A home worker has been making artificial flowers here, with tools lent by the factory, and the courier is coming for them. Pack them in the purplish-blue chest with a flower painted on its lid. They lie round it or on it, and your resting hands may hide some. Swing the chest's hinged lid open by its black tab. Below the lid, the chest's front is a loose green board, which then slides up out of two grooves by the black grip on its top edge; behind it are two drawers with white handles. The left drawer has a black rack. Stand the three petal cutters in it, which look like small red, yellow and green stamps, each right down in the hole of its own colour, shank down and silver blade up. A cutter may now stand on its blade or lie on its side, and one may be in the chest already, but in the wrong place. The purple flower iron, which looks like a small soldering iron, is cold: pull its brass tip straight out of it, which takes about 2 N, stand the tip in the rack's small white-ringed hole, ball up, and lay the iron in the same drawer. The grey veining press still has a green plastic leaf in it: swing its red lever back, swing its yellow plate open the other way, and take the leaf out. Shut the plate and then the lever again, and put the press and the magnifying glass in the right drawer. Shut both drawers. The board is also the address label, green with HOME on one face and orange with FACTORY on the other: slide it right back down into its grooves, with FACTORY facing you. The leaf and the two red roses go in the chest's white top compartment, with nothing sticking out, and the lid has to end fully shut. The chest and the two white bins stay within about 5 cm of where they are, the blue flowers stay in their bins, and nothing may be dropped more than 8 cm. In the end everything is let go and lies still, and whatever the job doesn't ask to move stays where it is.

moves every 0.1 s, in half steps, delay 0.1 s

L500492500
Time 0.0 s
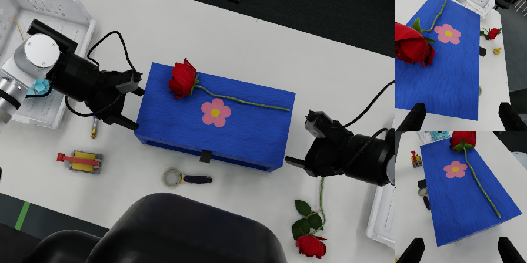C578 R551713289434567534551507586092e589663204 L460719308575560472494464407091e389666268

L500484500
L500482500
L500482500
L502482499500496500460
L504482499498494501460e498510488
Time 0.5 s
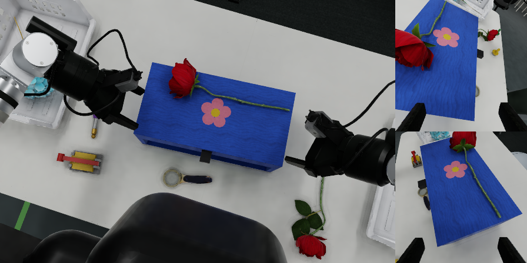C578 R551713289434567534551507586092e589663204 L460716308575560473495464407078e387665267

L520454491495482504460e484504476
L541426483492470507471
L543414478492470509484
L539416477493470511494
L540416479495468510500
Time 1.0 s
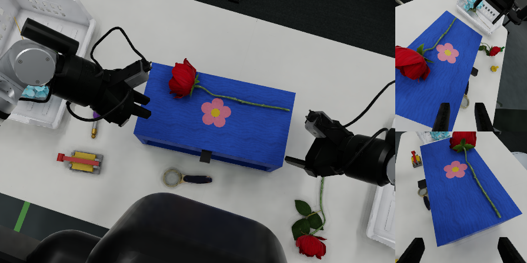C578 R551713289434567534551507586092e589663204 L469699304575564486521456413031e382662263

L541416479494470508500
L525450486497484505500
L508482498
L499496503
L501496502
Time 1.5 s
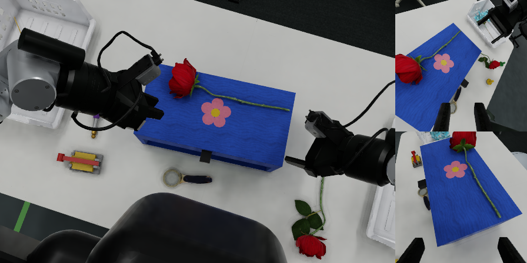C578 R551713289434567534551507586092e589663204 L474689301574567494535454418030e379658264

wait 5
L501502502e502502499
L501504504496498501500e504504501
L504508507492494500500e508506504
L507514510488488502500e513508507
L511522509483486505500e518512511
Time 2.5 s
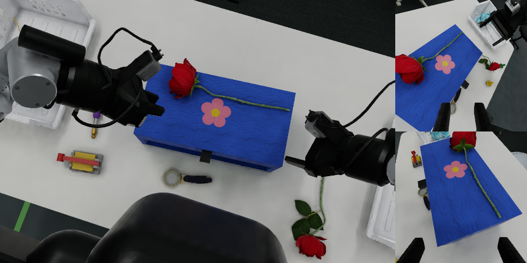C578 R551713289434567534551507586092e589663204 L475689303574567495540451422030e381659265

L514526510479486507500e524514516
L516530512475482508500e526514517
L518532511473480508500e529514520
L523534512472480511500e534516521
L524538511471476513500e539516525
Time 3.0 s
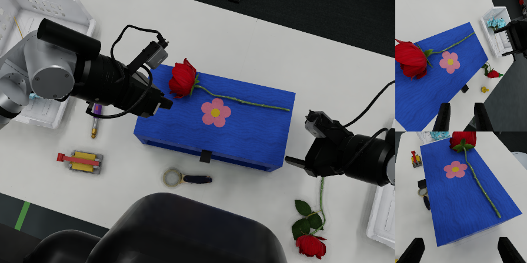C578 R551713289434567534551507586092e589663204 L479696308570572493557440444030e387662270

L528538510469474514500e541514525
L530542507467474517500e546512527
L533542506468474518500e551510530
L535542506467472521500e555508529
L537542503467472523500e558506530
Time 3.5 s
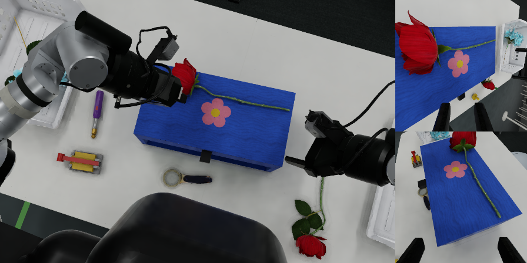C578 R551713289434567534551507586092e589663204 L485706311560579489577439481030e399664276

L536542501470470524500e559504528
L535540499473470527500e561500527
L533538498475470529500e563496526
L533534498478468530500e565492526
L529534499481466531500e566490523
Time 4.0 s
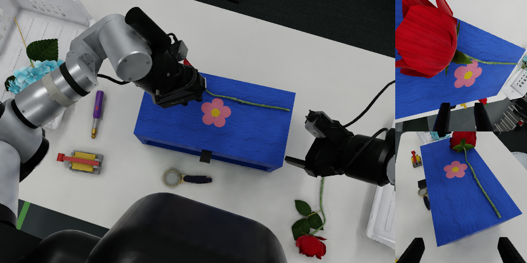C578 R551713289434567534551507586092e589663204 L493715313544589485589460522030e414664283

L527530500485468532500e565488521
L523524501489468533500e565484519
L520520504494468533500e564482517
L517516507498468534500e563480514
L513512508501468531500e560478510
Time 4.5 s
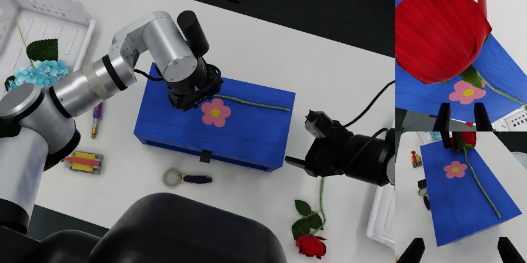C578 R551713289434567534551507586092e589663204 L498721315521597487583489554030e430660288

L511506509505468530500e555478508
L506504511507468529500e554478506
L506500513510470526500e551478503
L503496516512474524500e547478502
L502494514511476522500e542478501
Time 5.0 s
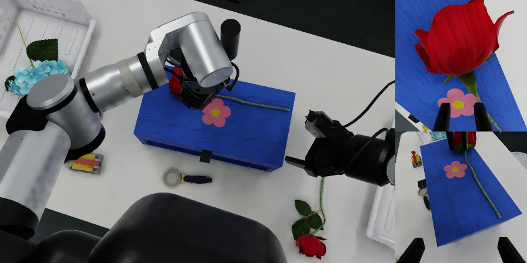C578 R551713289434567534551507586092e589663204 L500720319500600497563502577030e442654289

L500492515512476519500e537480499
L500492513514480517500e533484498
L499492511512484513500e527486498
L499494509510488512500e522490497
L496496508507492508500e518492496
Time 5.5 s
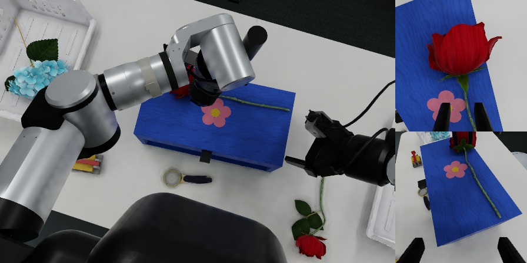C578 R551713289434567534551507586092e589663204 L500718323487599507547500588030e450650289

L499498503504496505500e510496499
Le506498498
L497504499
L496504499
L496504499
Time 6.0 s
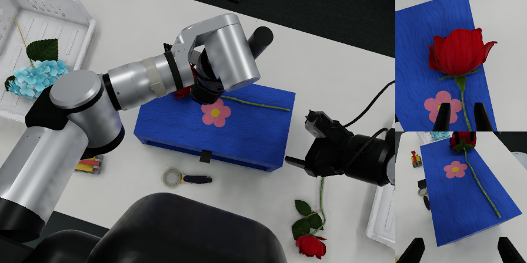C578 R551713289434567534551507586092e589663204 L500717323486599508545500589030e451650289

L497504499
L497502499
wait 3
L500512500
L502524499
L504532499
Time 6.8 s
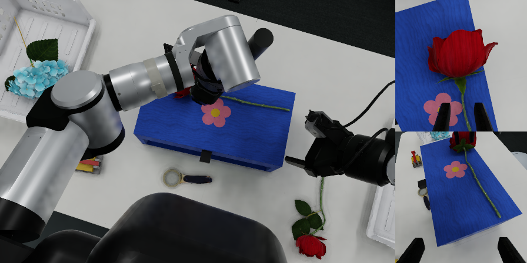C578 R551713289434567534551507586092e589663204 L500719323485599508546499589030e452650289

L503532497
L501520497
L499522498
L500528500
L501528496e510498497
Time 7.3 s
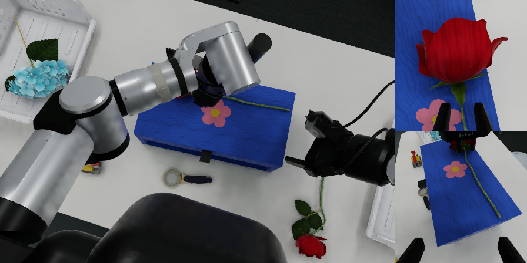C578 R551713289434567534551507586092e589663204 L501725323485599508546500589030e454651287

L501526496e510496497
L499522504
L501514502500500500470
L501504497500500500470
L500500500500500500484
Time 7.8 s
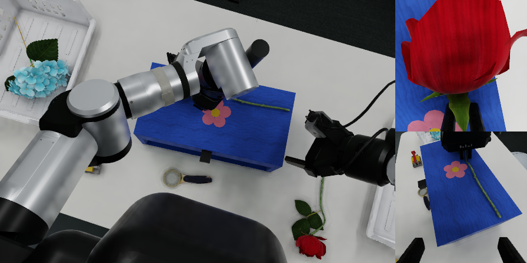C578 R551713289434567534551507586092e589663204 L501730323485598508546500589004e456651286

hold
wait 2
L500476500
L500450500
L503442503
L505446503
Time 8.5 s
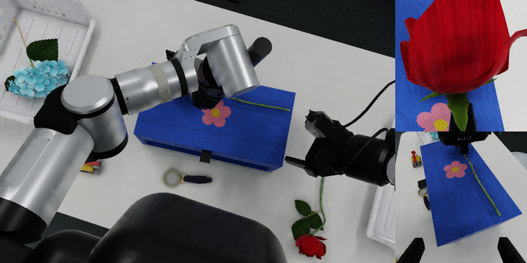C578 R551713289434567534551507586092e589663204 L500723323484598508546500589003e454650288

L504452501
L505456503
L505474503
L504490501
L502496499e497490505
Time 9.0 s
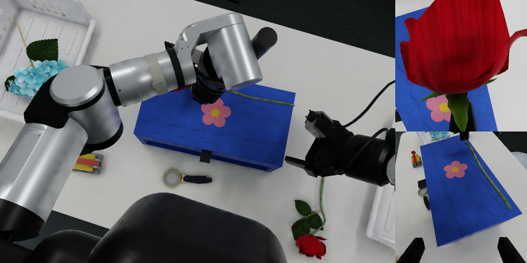C578 R551713289434567534551507586092e589663204 L500715323484598508546500589003e452646290

Le497490505
L499498504
hold
hold
hold
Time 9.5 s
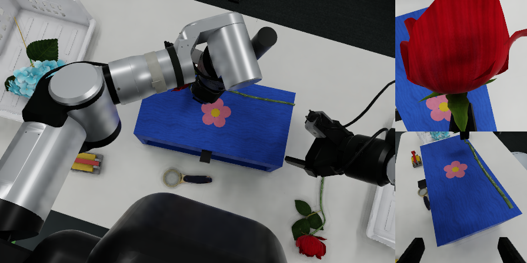C578 R551713289434567534551507586092e589663204 L500715323484598508546500589003e452645291

hold
hold
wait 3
L487502512e492500502
L448510542500494500498e468500510
L392522578498488501498e435502519
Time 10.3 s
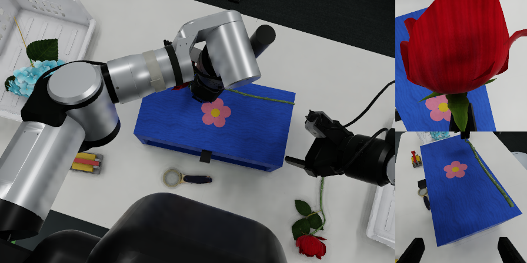C578 R551713289434567534551507586092e589663204 L497716326485599508546500589003e446645292

L334528605499482503498e404502522
L283526617503478503498e381498521
L243516615506478505498e365490511
L215502600507478508498e362482502
L206486578510480512498e369474489
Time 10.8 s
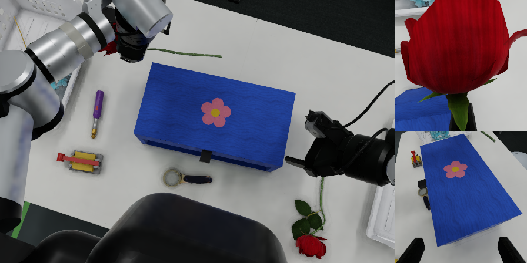C578 R551713289434567534551507586092e589663204 L442720354481598509533498594003e421643295

L217470554513482515498e379470482
L250458531511484515498e400468475
L309458514508488512498e428474479
L386472504506494506498e455482485
L456490499e481492491
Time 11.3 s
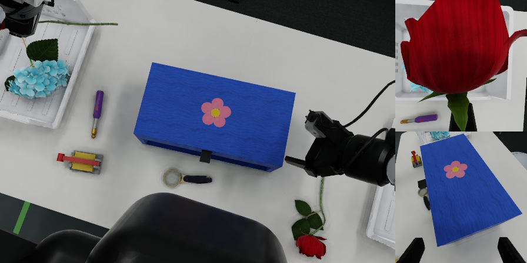C578 R551713289434567534551507586092e589663204 L387711363469594515523492597003e399637291

L491500499
hold
hold
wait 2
L509506501499506503498e502502499
L531516505497526505498e502504499
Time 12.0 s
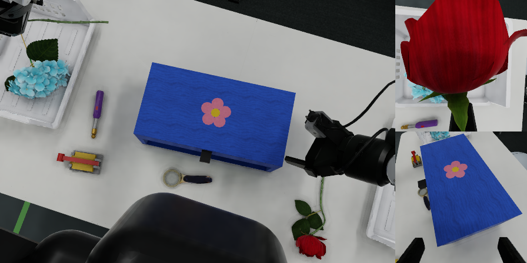C578 R551713289434567534551507586092e589663204 L387711363469594515524492597003e397637290

L561532506495554506498e499506498
L590552499492578507498e499510498
L610570478488592508498e501514497
L627586451485600507498e503514497
L633594422482604504498e503514497
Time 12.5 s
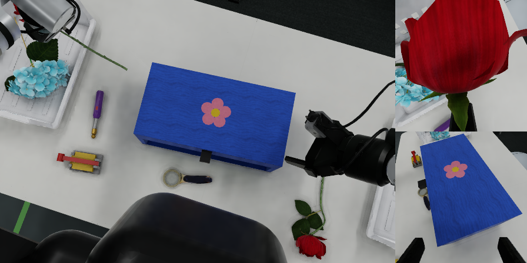C578 R551713289434567534551507586092e589663204 L412725361480594528583501556003e398639290

L626594395479600500498e503514497
L613586378479590498498e501514497
L591572375480576496498e501512497
L563552394484558495498e499508496
L533532431491534497498e499504498
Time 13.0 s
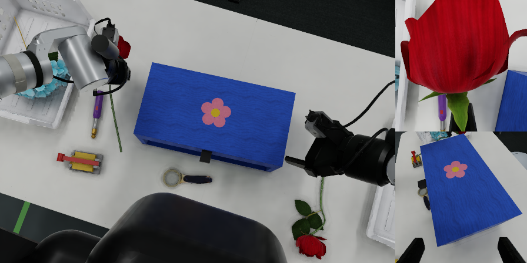C578 R551713289434567534551507586092e589663204 L439744333503598519599501483003e398641289

L511514469496512499498e499502498
L500504492
hold
hold
hold
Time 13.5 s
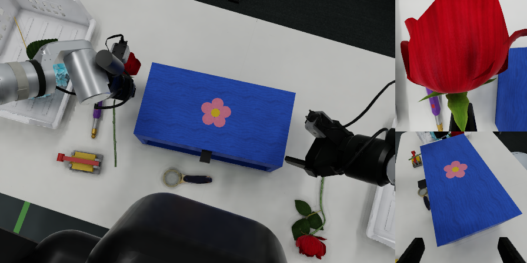C578 R551713289434567534551507586092e589663204 L440746329504599517597500478003e398643289

L500512500
L501524502
L502528499
L499530498
L499532498
L497532497
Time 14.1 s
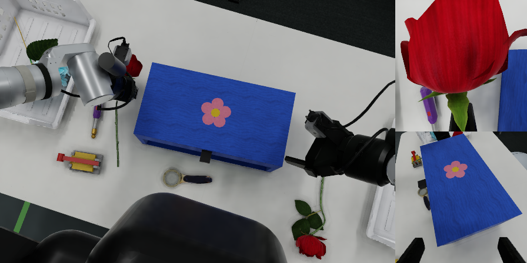C578 R551713289434567534551507586092e589663204 L441752330504598517598500478003e401646289

L496528495
L496530495
L497532497
L496532495
L496524495
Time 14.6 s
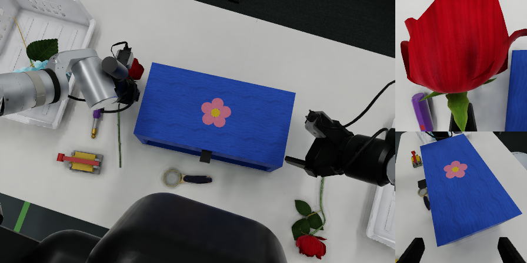C578 R551713289434567534551507586092e589663204 L441759330504598517598500478003e404651288

L496526495
L497530497
L496532495
L498532494
L497532497
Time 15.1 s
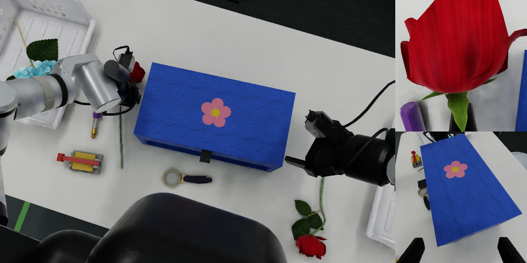C578 R551713289434567534551507586092e589663204 L440766330504598517598500478003e407656287

L497522497500500500522
L497508497500500500522
L499502496500500500515
hold
hold
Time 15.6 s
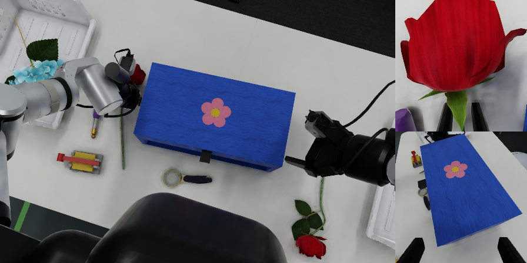C578 R551713289434567534551507586092e589663204 L441768330505598517598499478023e408657286

L496502499
L496502499
L497466499
L498430501
L498428507
L497446503500498500500
L494458495499492498500
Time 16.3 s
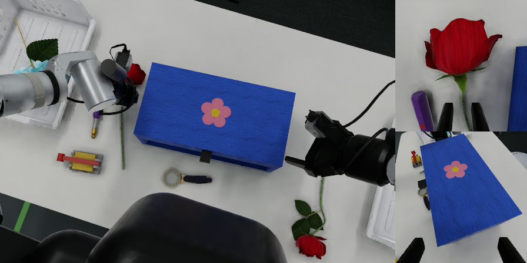C578 R551713289434567534551507586092e589663204 L439757328504599516598500479023e401649288

L492462494501490496500
L480452483500480494500
L468442470498468492500
L460440466498466492500
L460440466498466492500
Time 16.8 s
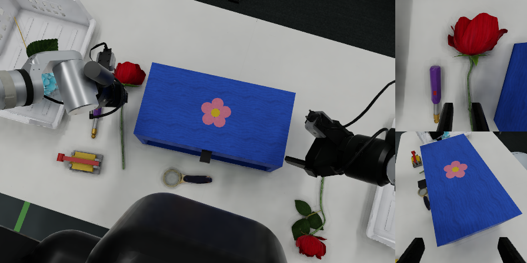C578 R551713289434567534551507586092e589663204 L433745322505599515600494501023e390639285

L460440466497466490500
L460440466499466490500
L460440466500466492500
L462440466498466492500
L463438468497466490500
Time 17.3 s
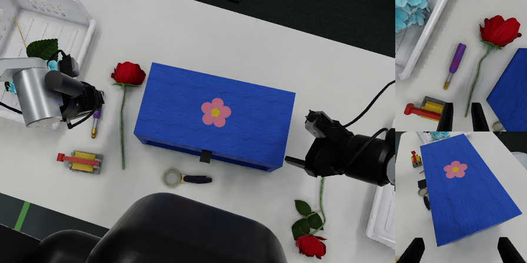C578 R551713289434567534551507586092e589663204 L422731311508599514593488533023e377624276

L460438466499466490500
L458440467500466492500
L460440466498466492500
L478462484499480496500
L494486500
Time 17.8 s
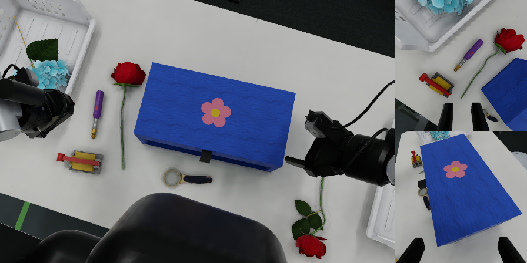C578 R551713289434567534551507586092e589663204 L413718303510598514579483558023e370610267

L503496503
L503496503
L504496505
L506496505
L503498503
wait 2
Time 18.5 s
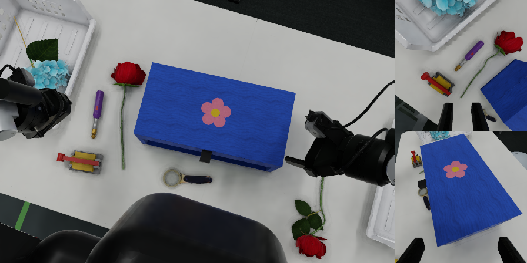C578 R551713289434567534551507586092e589663204 L413717303511598515579483558023e370609267

L504502501e501502502
L515506500499504498500e502510506
L529514497499508496500e504522511
L541520496498510494500e505534515
L552526492496510495500e505546517
L562530491496510493500e505560517
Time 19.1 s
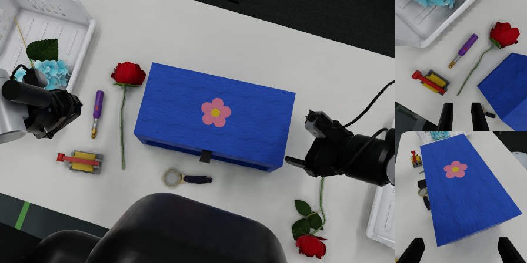C578 R551713289434567534551507586092e589663204 L421721303515598513583481553023e371616269

L572532488496510487500e506570511
L575532487495508485500e503578503
L573532485495502485500e504588492
L570530488496496482500e502592479
L558528490496488480500e501594464
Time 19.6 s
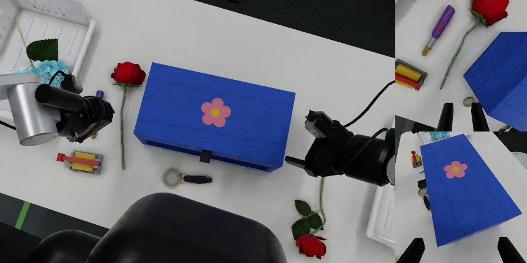C578 R551713289434567534551507586092e589663204 L440728301528596510582471549023e372635267

L541524496494482481500e498592448
L518524498495474485500e500590433
L493526504494468487500e500582420
L467528502493462490500e501572410
L437532501492456494500e502562401
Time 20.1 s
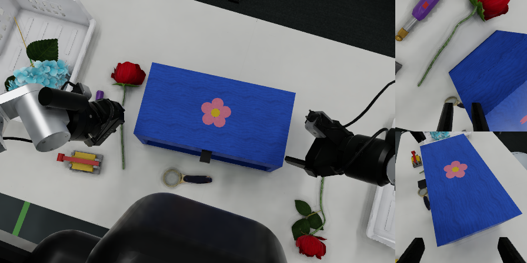C578 R551713289434567534551507586092e589663204 L443733302537592515564463567023e372656251

L413536490491454499500e504550394
L393538479490452501500e508538393
L380536466489454506500e511526396
L375534456488456508500e514516403
L381530447488458508500e515508414
